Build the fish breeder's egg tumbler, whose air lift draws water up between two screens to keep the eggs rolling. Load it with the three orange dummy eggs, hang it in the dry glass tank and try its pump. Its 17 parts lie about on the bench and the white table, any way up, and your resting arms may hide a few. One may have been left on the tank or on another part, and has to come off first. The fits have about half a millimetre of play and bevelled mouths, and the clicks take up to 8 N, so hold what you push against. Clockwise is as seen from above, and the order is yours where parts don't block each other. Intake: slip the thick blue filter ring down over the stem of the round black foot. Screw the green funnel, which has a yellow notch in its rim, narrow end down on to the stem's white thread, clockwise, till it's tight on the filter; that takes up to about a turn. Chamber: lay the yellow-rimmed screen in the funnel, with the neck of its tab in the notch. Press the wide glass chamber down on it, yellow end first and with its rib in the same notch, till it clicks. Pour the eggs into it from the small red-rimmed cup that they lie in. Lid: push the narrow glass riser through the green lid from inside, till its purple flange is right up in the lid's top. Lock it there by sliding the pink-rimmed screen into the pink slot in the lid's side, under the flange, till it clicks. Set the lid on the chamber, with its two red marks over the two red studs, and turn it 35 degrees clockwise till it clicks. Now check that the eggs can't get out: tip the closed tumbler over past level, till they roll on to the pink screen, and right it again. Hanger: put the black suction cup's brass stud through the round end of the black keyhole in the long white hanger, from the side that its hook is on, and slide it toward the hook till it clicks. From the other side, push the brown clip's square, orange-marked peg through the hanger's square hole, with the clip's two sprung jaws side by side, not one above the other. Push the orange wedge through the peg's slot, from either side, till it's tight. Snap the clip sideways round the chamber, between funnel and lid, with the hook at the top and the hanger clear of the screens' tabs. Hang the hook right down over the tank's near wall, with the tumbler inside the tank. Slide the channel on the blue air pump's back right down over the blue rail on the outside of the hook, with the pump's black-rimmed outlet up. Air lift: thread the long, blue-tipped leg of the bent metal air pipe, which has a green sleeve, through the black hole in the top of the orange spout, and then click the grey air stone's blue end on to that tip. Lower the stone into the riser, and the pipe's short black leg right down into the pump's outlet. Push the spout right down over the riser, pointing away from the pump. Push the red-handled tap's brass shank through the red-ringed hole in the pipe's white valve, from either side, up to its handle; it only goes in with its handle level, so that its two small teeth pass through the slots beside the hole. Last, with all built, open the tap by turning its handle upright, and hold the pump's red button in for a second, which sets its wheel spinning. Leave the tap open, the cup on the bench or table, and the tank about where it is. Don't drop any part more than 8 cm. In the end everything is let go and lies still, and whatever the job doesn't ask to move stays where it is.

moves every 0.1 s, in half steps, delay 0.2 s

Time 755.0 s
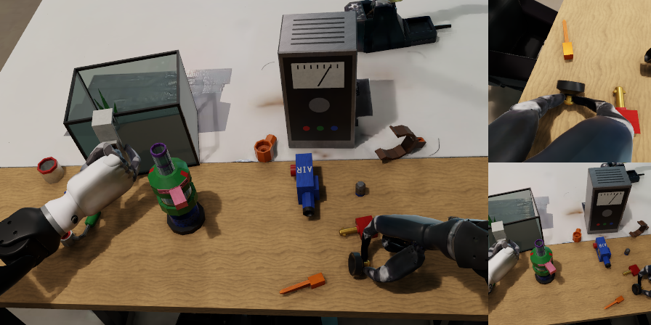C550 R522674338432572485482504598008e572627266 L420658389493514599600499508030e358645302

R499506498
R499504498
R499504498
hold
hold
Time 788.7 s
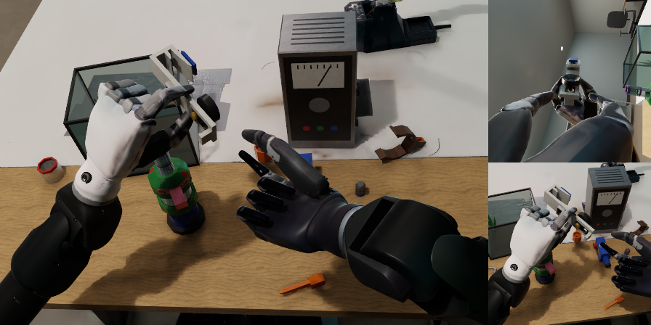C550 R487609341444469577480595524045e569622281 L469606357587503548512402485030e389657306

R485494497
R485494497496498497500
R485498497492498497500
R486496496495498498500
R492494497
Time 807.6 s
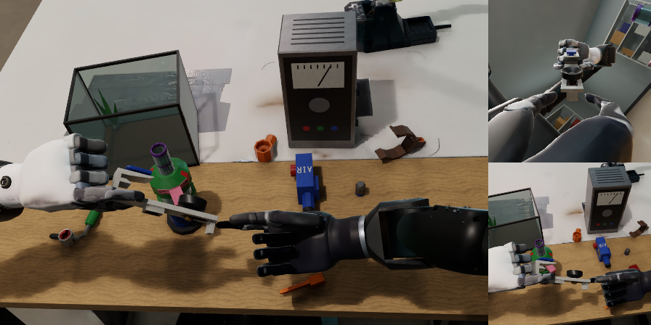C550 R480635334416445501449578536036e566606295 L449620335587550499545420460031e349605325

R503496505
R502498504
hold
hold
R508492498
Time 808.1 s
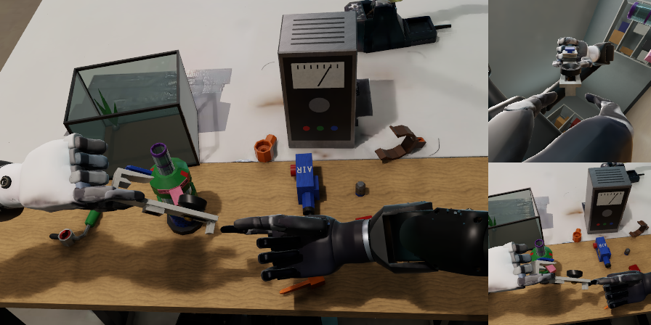C550 R481636334416446500450579536036e567604295 L449620335587550499545420460031e349605325

R514484493
R531468481
R544456472
R557444467
R565436464
R563438465e540428452
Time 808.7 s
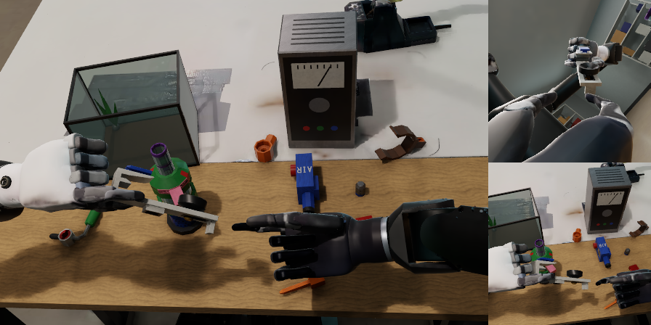C550 R487629330416446500449578536036e571599291 L449620335587550499545420460031e349605325

R558444469e531430456
R542460480
R527470488
R512488493
R505496497
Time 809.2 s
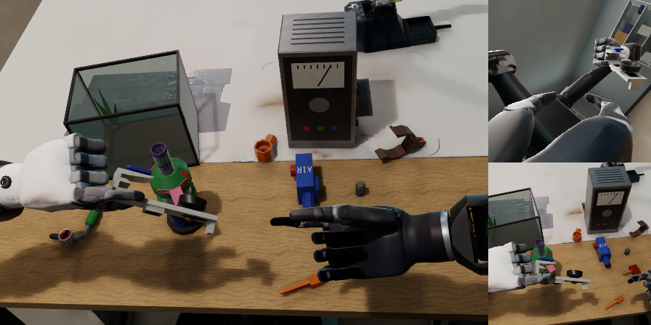C550 R499616322416446501450578537036e579586281 L449620335587550499545420460031e349605325

hold
hold
hold
hold
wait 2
R499502498502498499500e498500501
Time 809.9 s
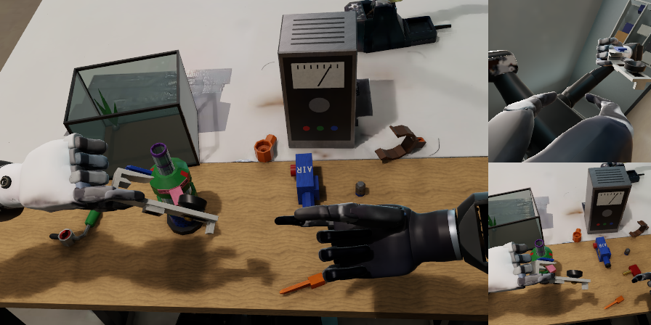C550 R500616322416446501450578537036e579585280 L449620335587550499545420460031e349605325

R499504498505498497500e499502503
R498510501511496494500e498502505
R497514504515494490500e496504509
R497516506519492488500e495506512
R496520509525492487500e494508514
R495524512528490485500e490508516
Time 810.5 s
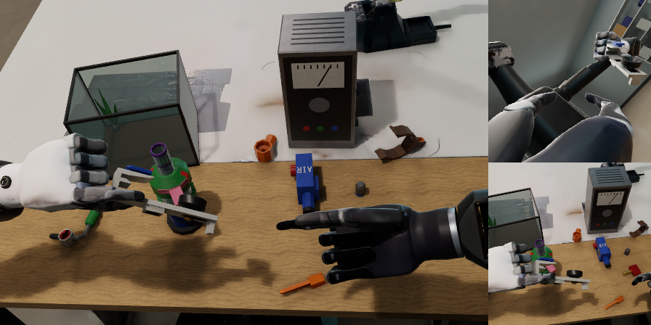C550 R500618322413452493453578541036e579585281 L449620335587550499545420460031e349605325

R494528514531488481500e490508519
R497532520534488480500e488510520
R500534525536488479500e489510522
R501538529540488477500e487510523
R503538535542486476500e485512524
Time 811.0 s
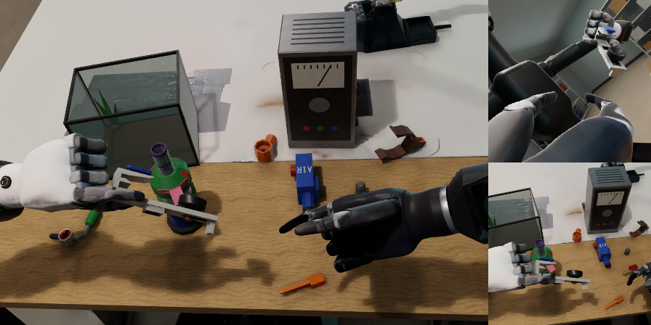C550 R500625325408473473461572557036e577587285 L449620335587550499545420460031e349605325

R504540543543486475500e484512526
R507540548545486474500e483512527
R512542553546486471500e482514525
R514538561545486470500e480514526
R517538566545488470500e478514527
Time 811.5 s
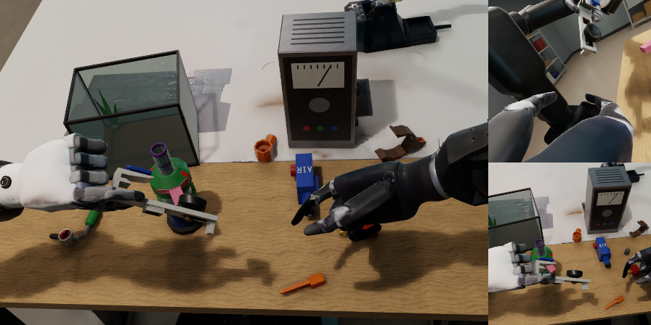C550 R503635334410506458468557576036e574589289 L449620335587550499545420460031e349605325

R520536568543488470500e478514527
R525532573542488469500e476514528
R527528576541488467500e476514528
R529524577539488466500e474514527
R532520578539490466500e474514527
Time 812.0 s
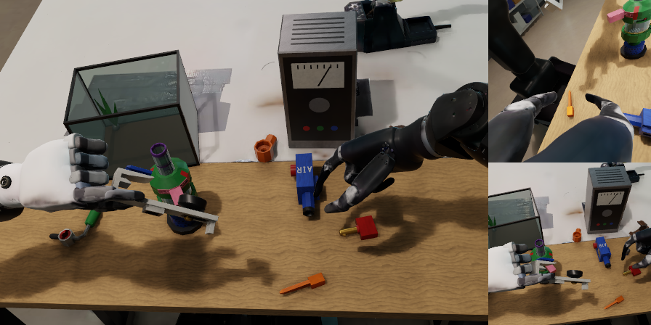C550 R511645352425553460473532591036e569592296 L449620335587550499545420460031e349605325

R534518577537490467500e475512525
R537514575532490467500e473512526
R539510574530492466500e473514526
R537506571528494467500e474512523
R536506565526494468500e475512522
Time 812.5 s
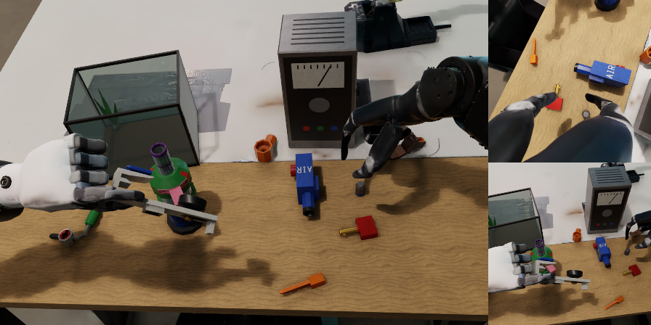C550 R522649370451584476473511596036e563595301 L449620335587550499545420460031e349605325

R538504559522494468500e474512520
R538502555518496470500e474512520
R537500548516496471500e475510518
R536500542515496472500e477510517
R534500539511498474500e479510516
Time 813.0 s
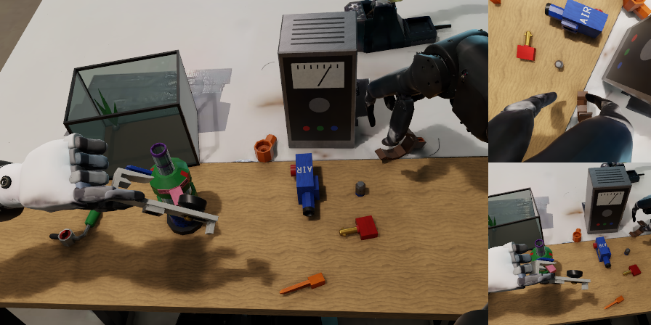C550 R534650384480598492472502596036e558598306 L449620335587550499545420460031e349605325

R531500533510498477500e478508514
R526500527508498480500e481508512
R523498522506498481500e483506511
R521498518505498484500e485506510
R515500515504498486500e487506509
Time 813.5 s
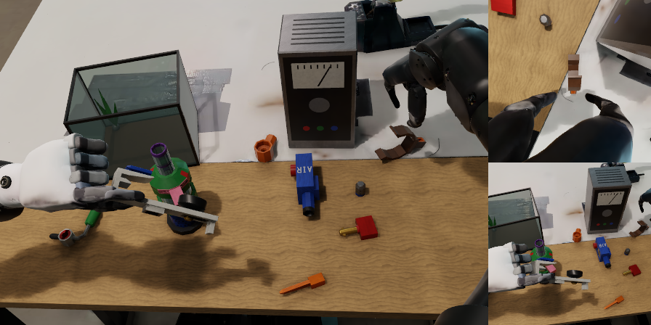C550 R544650391502600499472501596036e553599309 L449620335587550499545420460031e349605325

R513500511503498489500e488504507
R507500510503498492500e489504506
R503502505e493502504
R497502504e495502503
R496502502
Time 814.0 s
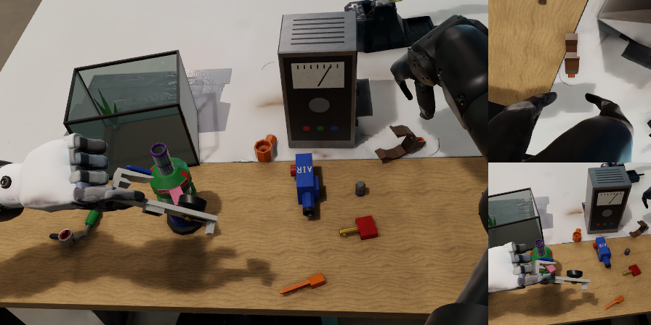C550 R548649393511599502472501596036e552600310 L449620335587550499545420460031e349605325

R496502502
hold
hold
hold
hold
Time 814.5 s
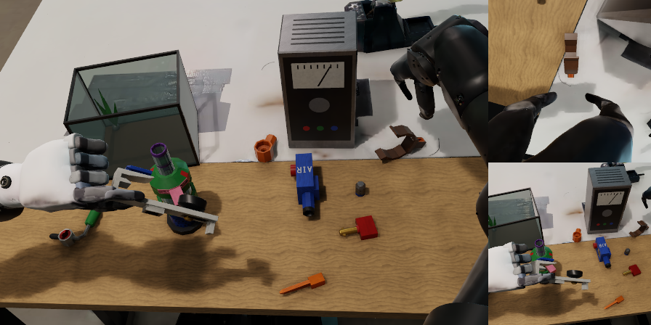C550 R547650394511599502471501596036e551600310 L449620335587550499545420460031e349605325

R500508500
R500516500
R499534498
R498548496
R499544494
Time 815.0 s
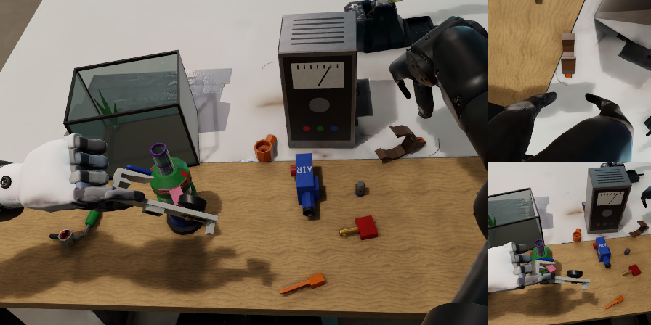C550 R547651395511599504471500596036e550601311 L449620335587550499545420460031e349605325

R499538494
R498532496
R498530496
R498528496e493500504
R500524496e493498504
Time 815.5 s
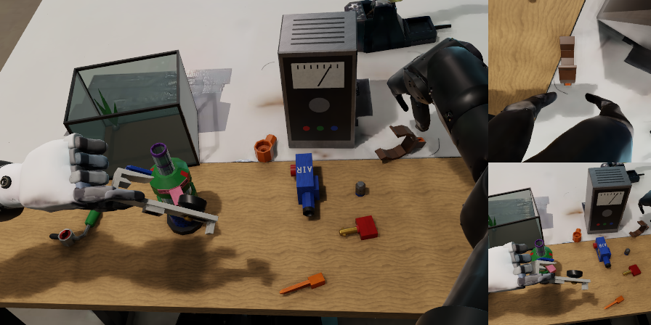C550 R547658395511599503471500596036e548605311 L449620335587550499545420460031e349605325

R505514497
R501508502
R500512500
R500514500
R500510500
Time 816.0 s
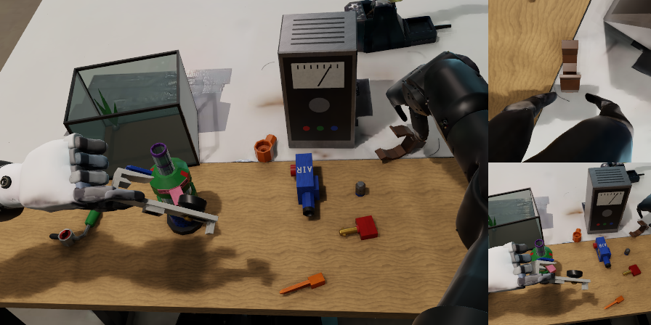C550 R547663394511599502470501596036e547605311 L449620335587550499545420460031e349605325

R499508498
R501506497
R503506496
R503504496
R501504497
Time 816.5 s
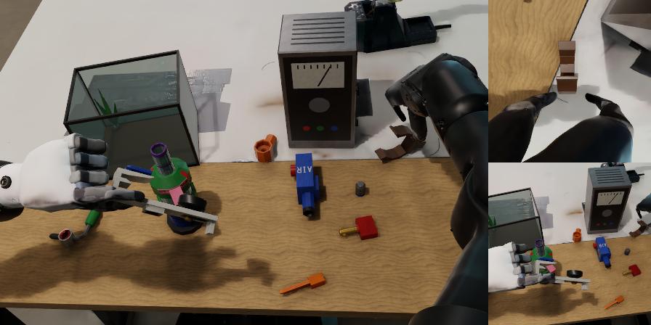C550 R547663394511599503471500596037e546606312 L449620335587550499545420460031e349605325

R503504496
hold
hold
hold
hold
